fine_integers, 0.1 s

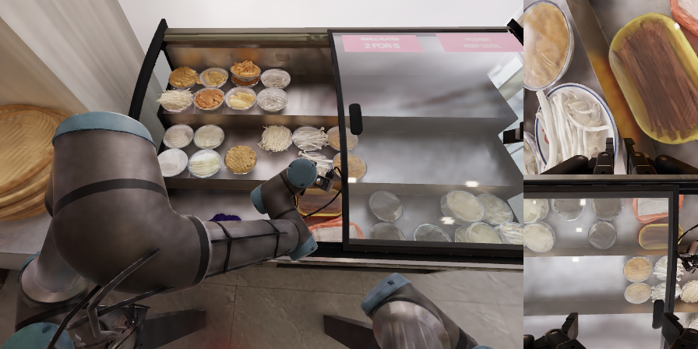R 373 -467 492, 47 2 -89, 0 100 2, 88. L 527 -163 48, 42 -20 -88, -80 38 -47, 13. Camera 115 -20 798, 49 4 -87, 4 -100 -2
37349,-46706,49223,102,26577,247,8757,52741,-16259,4772,-15022,23898,-5907,1314

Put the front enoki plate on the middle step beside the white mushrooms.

37350,-46708,49226,102,26577,247,8760,52496,-13716,9930,-15199,23752,-5881,1356
